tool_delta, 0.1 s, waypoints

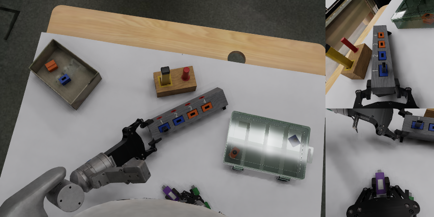R 28 927 13, -62 47 63, 71 0 71, 17. L -29 902 169, 71 36 60, 39 50 -77, 44. Camera 944, 0 97 25, 100 0 0

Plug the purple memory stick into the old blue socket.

R508501496500500500483 L499500500500500500456
